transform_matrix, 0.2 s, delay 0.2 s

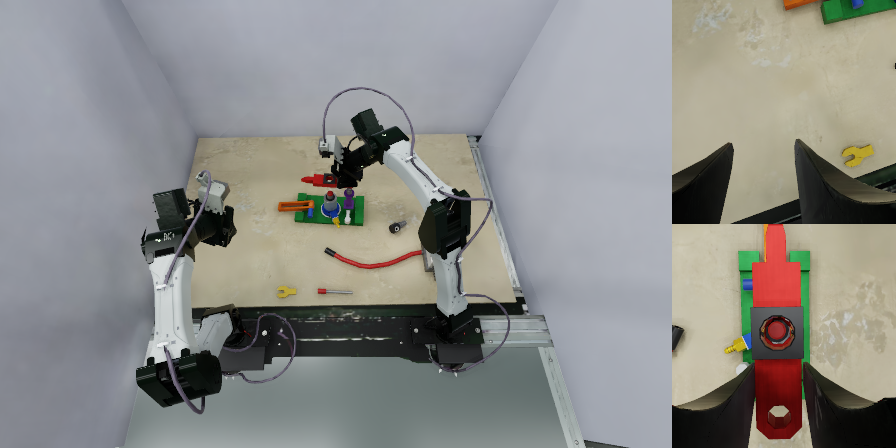R 417 -3 185, 8 71 -70, 100 -8 4, 34. L 238 304 217, 68 -25 -69, -34 -94 0, 47. Camera -163 8 966, 48 0 -88, -1 -100 -1
right matrix: 0.035 0.996 0.085 0.417 0.703 -0.084 0.706 -0.003 0.710 0.035 -0.703 0.185; gripper: 0.034
left matrix: 0.653 -0.344 0.675 0.238 -0.238 -0.939 -0.249 0.304 0.720 0.002 -0.694 0.217; gripper: 0.047

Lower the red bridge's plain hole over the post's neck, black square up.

right matrix: 0.055 0.996 0.064 0.417 0.710 -0.084 0.699 -0.003 0.702 0.007 -0.712 0.171; gripper: 0.020
left matrix: 0.653 -0.344 0.675 0.238 -0.237 -0.939 -0.249 0.304 0.719 0.002 -0.695 0.216
